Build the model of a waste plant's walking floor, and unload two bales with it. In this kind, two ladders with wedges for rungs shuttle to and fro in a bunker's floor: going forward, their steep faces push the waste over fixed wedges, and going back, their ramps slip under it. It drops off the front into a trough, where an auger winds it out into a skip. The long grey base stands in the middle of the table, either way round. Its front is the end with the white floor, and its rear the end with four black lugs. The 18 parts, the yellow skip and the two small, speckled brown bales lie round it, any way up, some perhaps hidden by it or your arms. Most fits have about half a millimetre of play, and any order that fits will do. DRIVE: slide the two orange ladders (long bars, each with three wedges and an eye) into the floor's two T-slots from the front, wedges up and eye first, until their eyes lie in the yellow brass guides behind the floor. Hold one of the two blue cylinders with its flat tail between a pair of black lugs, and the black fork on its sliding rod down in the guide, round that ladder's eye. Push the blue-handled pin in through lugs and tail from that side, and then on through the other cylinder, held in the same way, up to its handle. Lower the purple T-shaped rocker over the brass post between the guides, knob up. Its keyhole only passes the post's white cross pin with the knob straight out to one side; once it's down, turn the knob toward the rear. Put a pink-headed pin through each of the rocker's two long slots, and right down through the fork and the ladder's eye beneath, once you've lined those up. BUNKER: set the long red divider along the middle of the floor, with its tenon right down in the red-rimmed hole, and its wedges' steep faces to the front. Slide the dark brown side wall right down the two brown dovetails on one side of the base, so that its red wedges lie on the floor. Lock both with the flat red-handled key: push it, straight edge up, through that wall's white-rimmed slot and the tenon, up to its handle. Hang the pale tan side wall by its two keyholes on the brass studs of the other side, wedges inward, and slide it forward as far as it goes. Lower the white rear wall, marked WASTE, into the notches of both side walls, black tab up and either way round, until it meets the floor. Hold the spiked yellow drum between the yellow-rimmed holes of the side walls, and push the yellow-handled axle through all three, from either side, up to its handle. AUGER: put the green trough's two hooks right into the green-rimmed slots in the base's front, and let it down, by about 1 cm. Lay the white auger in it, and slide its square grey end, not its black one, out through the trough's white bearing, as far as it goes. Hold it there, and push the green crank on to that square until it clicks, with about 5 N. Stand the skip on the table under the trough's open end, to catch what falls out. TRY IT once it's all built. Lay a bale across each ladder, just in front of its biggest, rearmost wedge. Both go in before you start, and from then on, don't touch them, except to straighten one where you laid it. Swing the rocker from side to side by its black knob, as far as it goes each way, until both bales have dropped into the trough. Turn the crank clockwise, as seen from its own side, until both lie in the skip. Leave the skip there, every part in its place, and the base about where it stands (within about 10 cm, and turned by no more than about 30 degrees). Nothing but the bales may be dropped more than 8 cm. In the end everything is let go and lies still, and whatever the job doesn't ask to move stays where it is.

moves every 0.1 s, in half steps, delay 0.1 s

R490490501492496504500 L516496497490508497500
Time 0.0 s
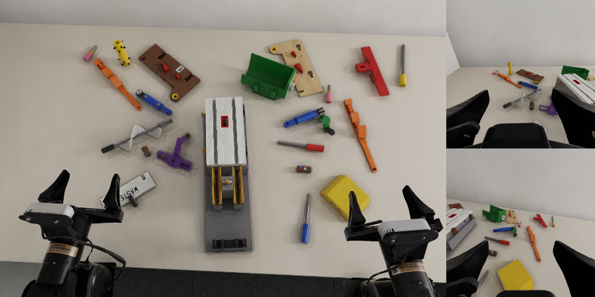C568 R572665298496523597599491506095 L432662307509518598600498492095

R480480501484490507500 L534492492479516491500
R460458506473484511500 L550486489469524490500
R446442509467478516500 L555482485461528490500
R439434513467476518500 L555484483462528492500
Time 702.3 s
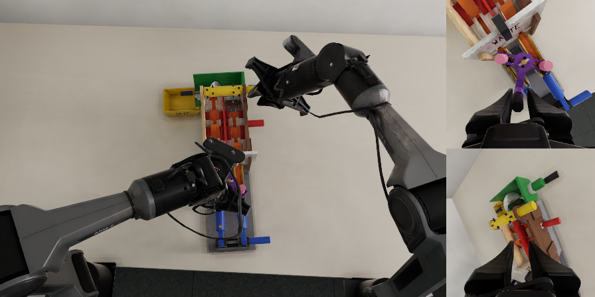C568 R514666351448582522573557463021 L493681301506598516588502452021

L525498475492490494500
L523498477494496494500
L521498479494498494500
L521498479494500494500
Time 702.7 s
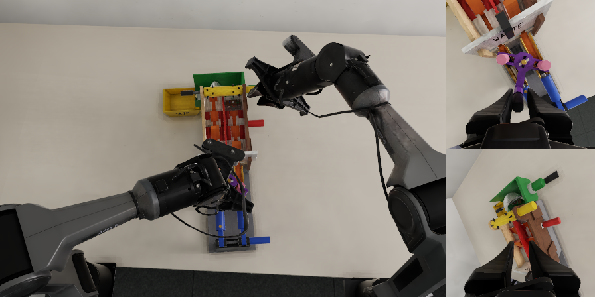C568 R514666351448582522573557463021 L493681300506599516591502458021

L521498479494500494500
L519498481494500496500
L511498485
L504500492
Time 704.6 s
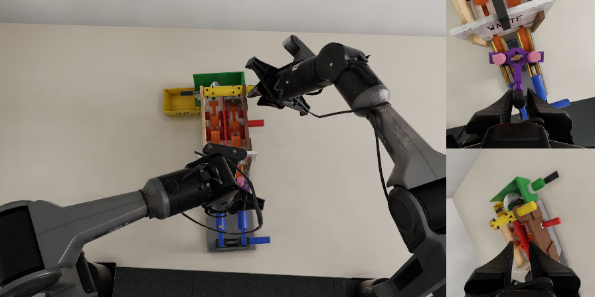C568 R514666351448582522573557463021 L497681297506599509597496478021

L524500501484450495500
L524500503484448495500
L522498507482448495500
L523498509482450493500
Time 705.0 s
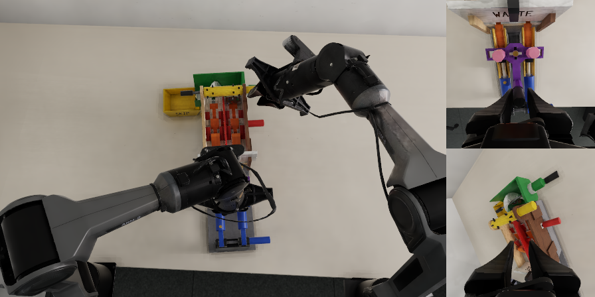C568 R514666351448582522573557463021 L501681296506600502600493505021

L523498511482450493500
L523498513481450491500
L519500513483458491500
L517500511488466493500
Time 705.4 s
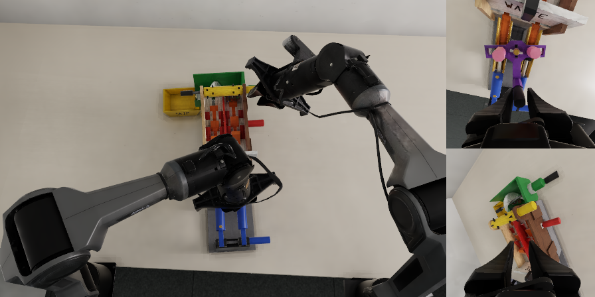C568 R514666351448582522573557463021 L505681297510599494594492532021

L515500511490472493500
L515500513492472492500
L515500515491474490500
L517500515491474490500
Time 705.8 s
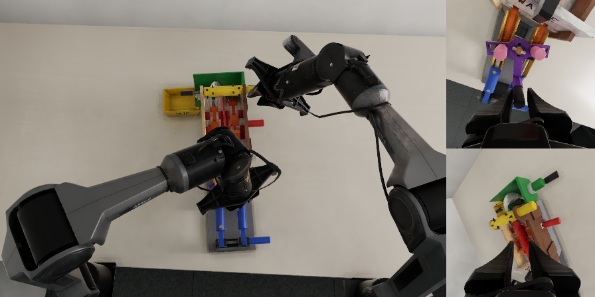C568 R514666351448582522573557463021 L506681297514599490588493547021

L519500517491474488500
L519500519491472488500
L519500519493472486500
L519500521493474486500
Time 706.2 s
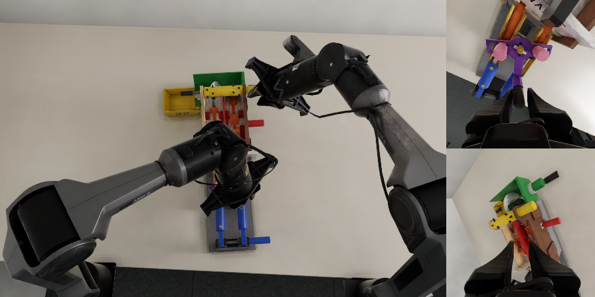C568 R514666351448582522573557463021 L507681298519597486580493559021

L519500519493474486500
L515502519491474488500
L515502521491472486500
L517502523489470483500
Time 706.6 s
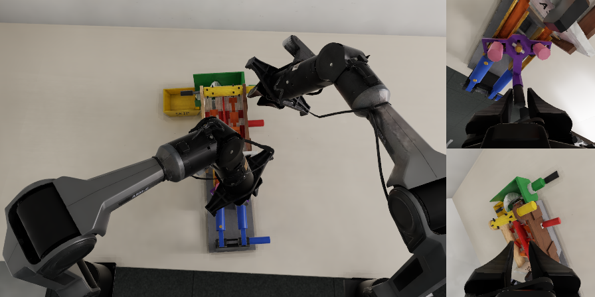C568 R514666351448582522573557463021 L510681299526595484572492569021

L517502525491472482500
L513502521495480486500
L509502518500488492500
L507502516504492494500
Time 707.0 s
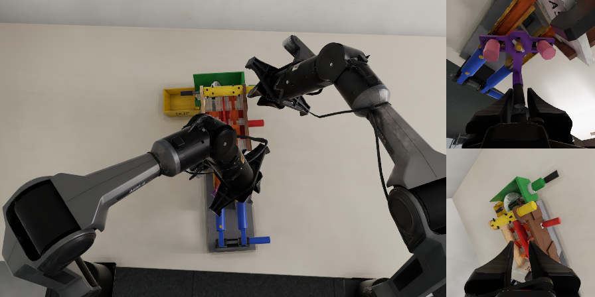C568 R514666351448582522573557463021 L511680300534592481563493577021

L505504516504494496500
L503504516504494496500
L503504516506494496500
L503502516506496498500
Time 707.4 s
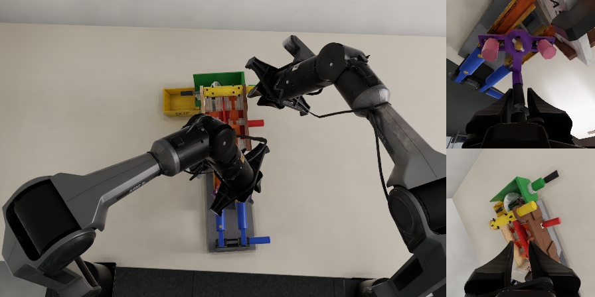C568 R514666351448582522573557463021 L512680300535592481562493578021

L503502514
L501502510
L501502510
L500502508
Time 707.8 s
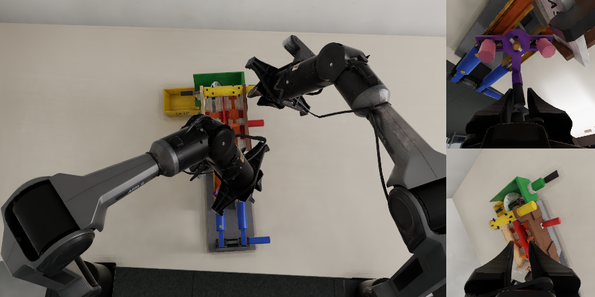C568 R514666351448582522573557463021 L512680301536592482561492579021

L498502506
L498502506
L498502504
L498502504
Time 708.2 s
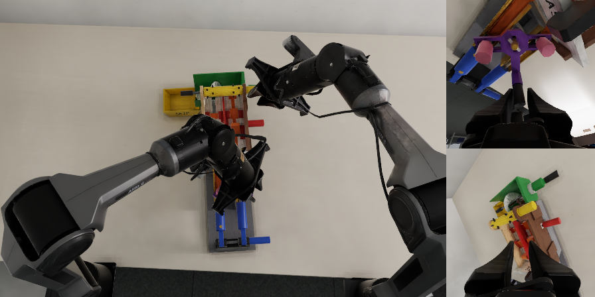C568 R514666351448582522573557463021 L513680301537591483560491579021

hold
hold
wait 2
R507498510492510508510 L492486500
R515496519487520515510 L488470501498500498500
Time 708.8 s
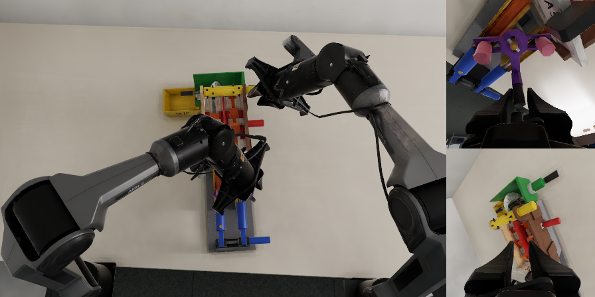C568 R514666351447582523573557462023 L513680301537591483560490579021

R524498529479530521506 L482458501
R530502530475532523500 L478446501
R532510530475532525500 L480438495
R532518530475532525500 L481432491
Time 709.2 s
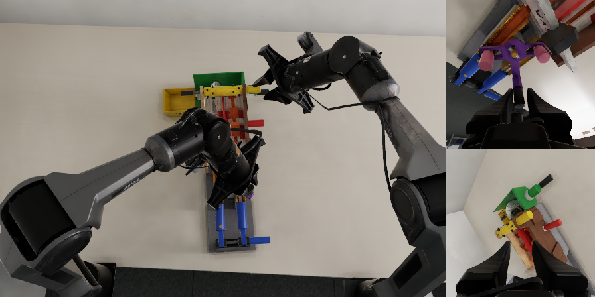C568 R518665356443578524560560447031 L510678304535592484560491580021

R532528532475532527500 L486428495500500494500
R534540532475532527500 L488430499502498494500
R534552530477530525500 L485432515504496492500
R534560530479530521500 L484432529508494492500
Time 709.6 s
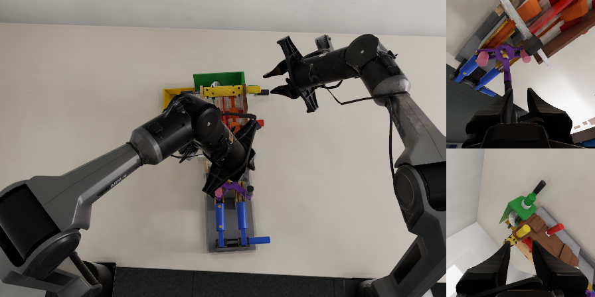C568 R524668361436572526540560431031 L508670310539592491557484581021

R527554527485524517500 L484438529506494492500
R527558525487522515500 L480446533506496494500
R527562525487522515500 L476452539506496494500
R529568526487524513500 L474456545508496494500
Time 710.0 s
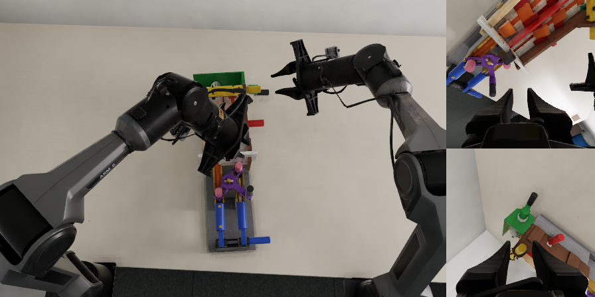C568 R528676366433568530524558422031 L506662321543590501550475583021

R521552517490518509500 L481468523
R515554515490516507500 L479482523502500500500
R513558515490516507500 L474490531502498500500
R513570517490518509500 L470492542504498500500
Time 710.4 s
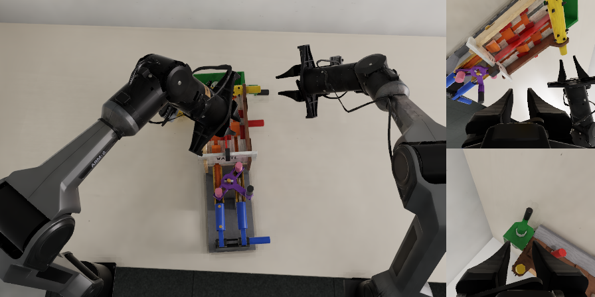C568 R532684370434567534513555417031 L501658331545589509545469584021

R511556511492514506500 L477492527
R501546510494508504500 L477498527502500500500
R491536511496504502500 L472506534502500500500
R481538511 L466512542502498500500
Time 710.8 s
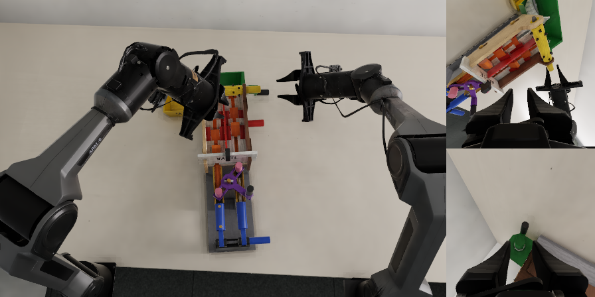C568 R533692372434566536505552415031 L495659341543589515541466584021

R482526509 L477506525
R484514505 L477510523500500500500
R488504501 L473516525500502500500
R492502500 L468524534500502502500
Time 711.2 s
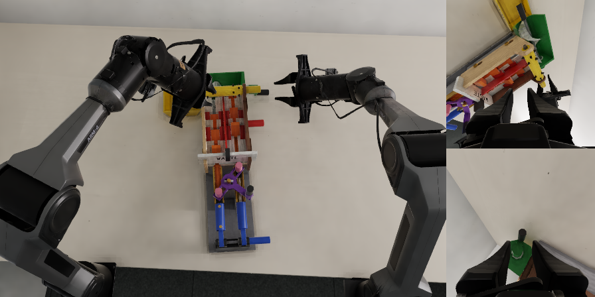C568 R532696373434566536504551414031 L489663350541589519538464585021

R492502500 L477516519
R492502500 L477518517498502500500
R494504500 L471522520500500500500
R496502500 L469528524500500500500
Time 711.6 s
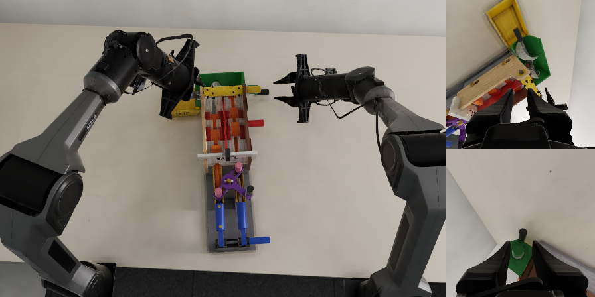C568 R531696374434566536505551414031 L482668357538590522537463585021

L477524513
L482524503496502498500
L488520497496502498500
L490518497
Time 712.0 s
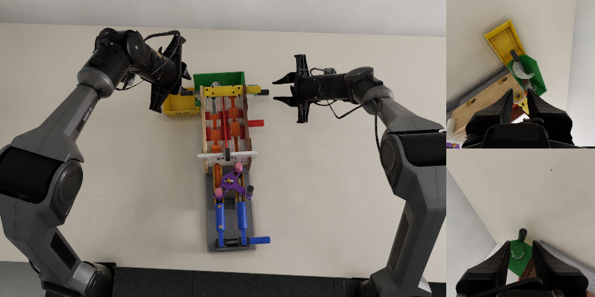C568 R531696374434566536505552414031 L474673364536590526535461585021

L496514494496502496500
L499512490496502496500
L503508486494504494500
L507506486494504494500
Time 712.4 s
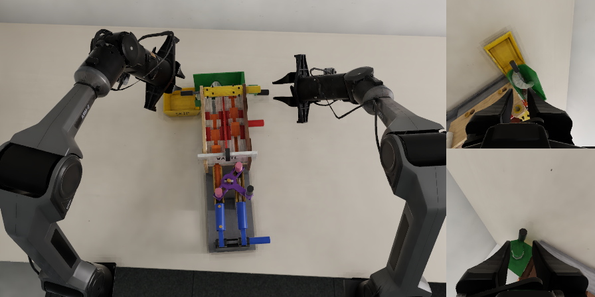C568 R531696374434566536505552414031 L470676367534590528535460585021

L507506486494504494500
L509504485494504496500
L509504483494504496500
L513502481494504494500
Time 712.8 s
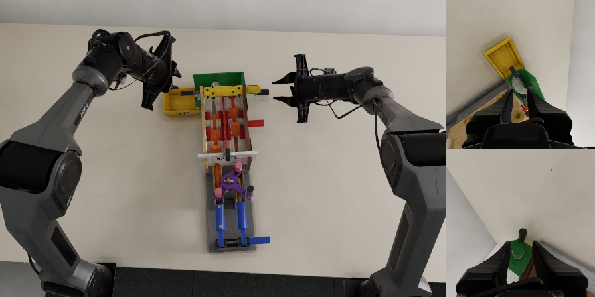C568 R531696374434566536505552414031 L468677369534589529534460585021

L515498479494504494500
L517498477492504494500
L519498475492504494500
L521496475492504494500
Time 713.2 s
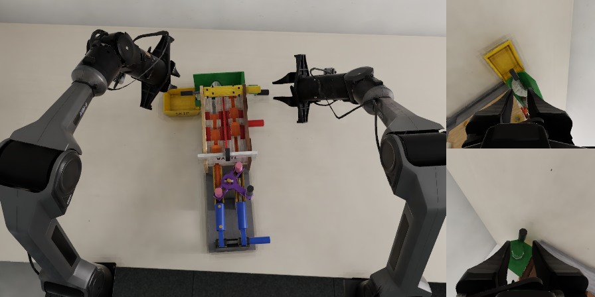C568 R531696374434566536505552414031 L467678370534589530534459585021

L521496475492504494500
L517496477494504494500
L513496481494504496500
L509494487
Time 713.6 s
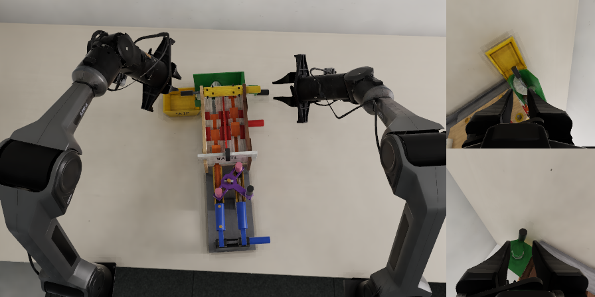C568 R531696374434566536505551414031 L468679368535590527533461586021

L506492494
L504492498
L502492502
L500496502
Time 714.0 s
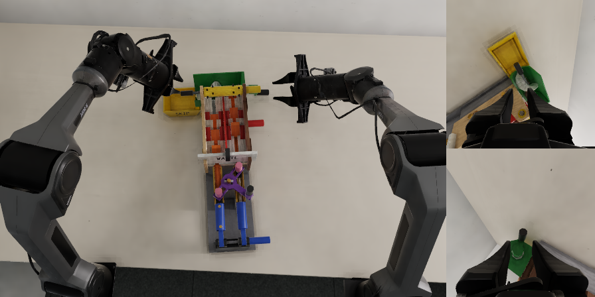C568 R531696374434566536505551414031 L469678366536590525534462586021

hold
hold
R490512505
R479522511
R481520511
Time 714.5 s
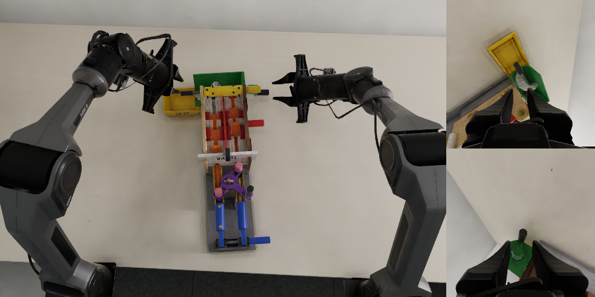C568 R530697374434566536505551414031 L470678366536590525534462586021

R481518511
R483514511
R489510511
R490510509
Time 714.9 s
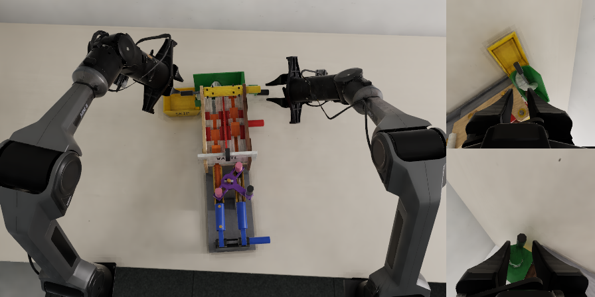C568 R527700375434566535505551414031 L470678366536590525534462586021

R488510509
R488510509
R486510509
R488510509
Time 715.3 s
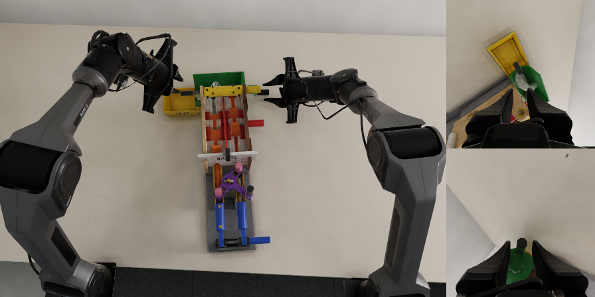C568 R525702376434566535505551414031 L470678366536590525534462586021

R488510509
R490506507
R494502504
R498500504
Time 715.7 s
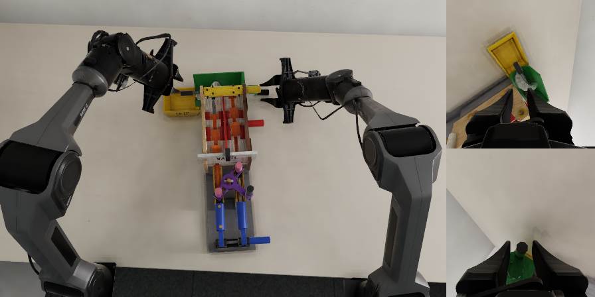C568 R524704377434566535505551414031 L470678366536590525534462586021

hold
hold
R500500502500502500495
R500500502500502500495
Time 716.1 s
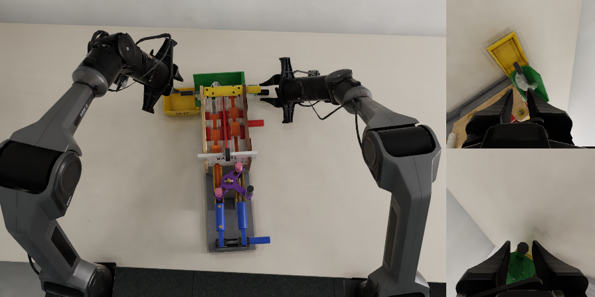C568 R523704378434566536505551414030 L470678366536590525534462586021

R500500500500500500495
R500500500500500500495
R500500498500500500495
R500500498500500500495
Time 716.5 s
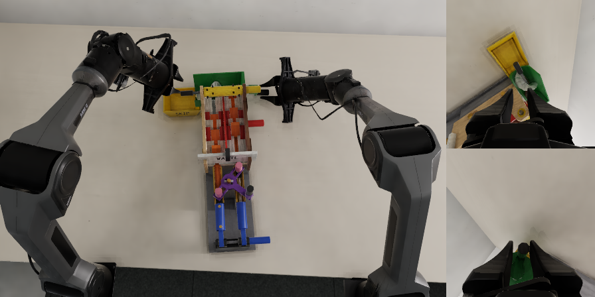C568 R523704378434566536505551414022 L470678366536590525534462586021

R500500498500500500495
R500500498500500500495
R500500498500500500495
R500500498500500500495
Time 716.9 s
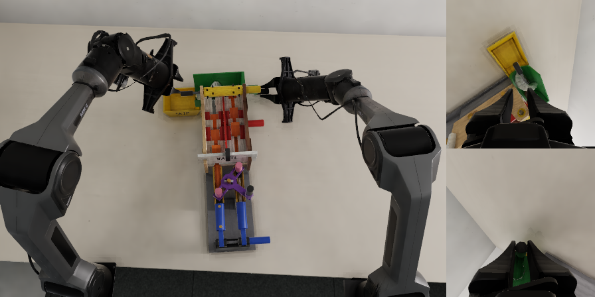C568 R523704378434566536504551414016 L470678366536590525534462586021

R500500498500500500495
R500502498500500500495
R500502498500498500509
hold
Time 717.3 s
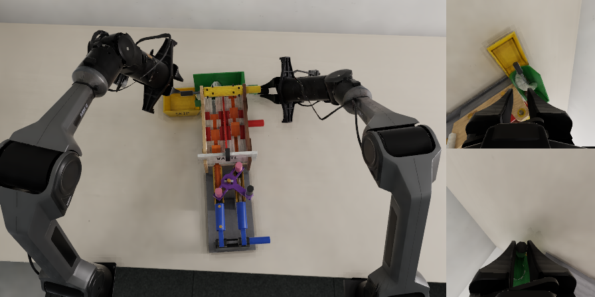C568 R523704378434566537504552414015 L470678366536590525534462586021

hold
hold
R500502492
R501504484
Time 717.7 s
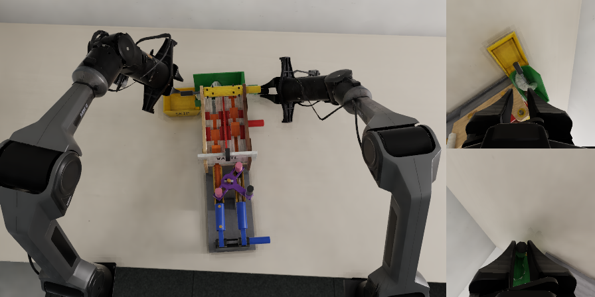C568 R523704378434566537504552415015 L470678366536590525534462586021

R501502476
R501498474
R503492474
R501488476
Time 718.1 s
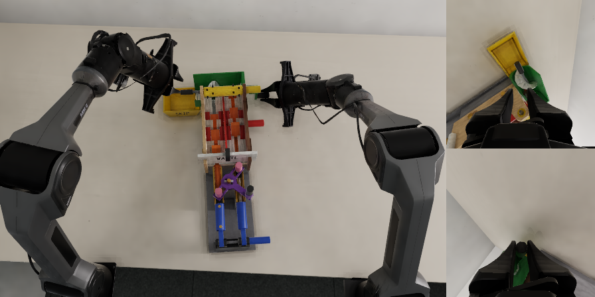C568 R524704374434566536504551414015 L470678366536590525534462586021

R501484478
R501480482
R499476486
R499472488
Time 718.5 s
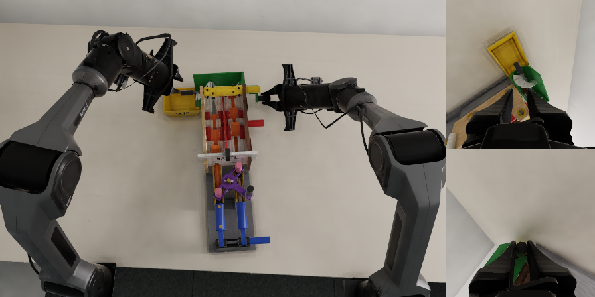C568 R524702371434566536504551414015 L470678366536590525534462586021

R500468492
R498466496
R498466502
R496464508
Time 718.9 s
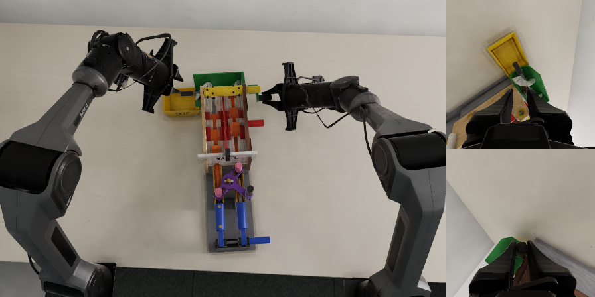C568 R524699370435567536505551414015 L470678366536590525534462586021

R497462514
R495458520
R495458526
R494458530
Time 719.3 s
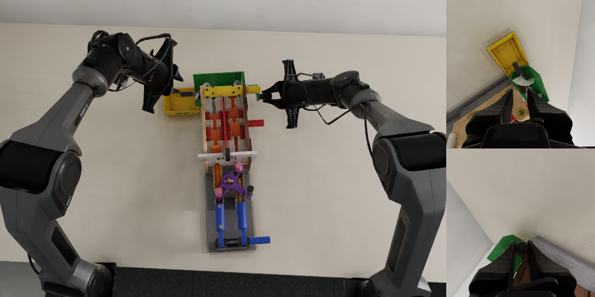C568 R524697370435568534507550413015 L470678366536590525534462586021

R494462530504504506500
R494464536506506506500
R494466540506506506500
R492468540506506506500
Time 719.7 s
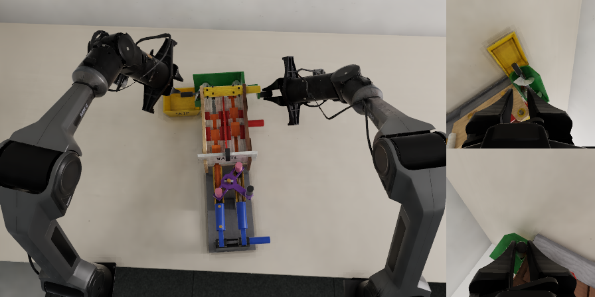C568 R524695371434569531509548413015 L470678366536590525534462586021

R492470544508508506500
R495472548508508506500
R497472548508508504500
R498472544510510503500
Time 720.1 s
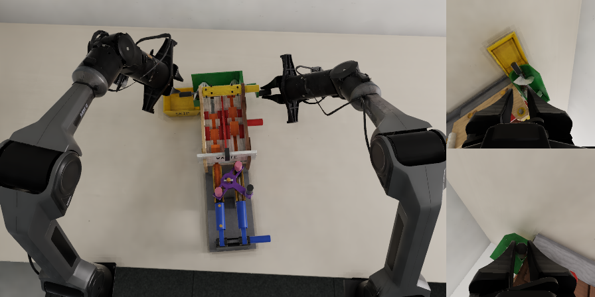C568 R523696372433568529510547412015 L470678366536590525534462586021

R502472540510512503500
R502472540510512503500
R502472540510512503500
R502472540512512503500
R502472540512512503500
R502472540512512503500
R502472540510512503500
R502472540510512503500
R502472540510512503500
R502472540512512503500
R504472540512512503500
R504472540512512503500
R500500500500500500500
hold
R500496504
R500496506
R502500506506508502500
R502504506510512501500
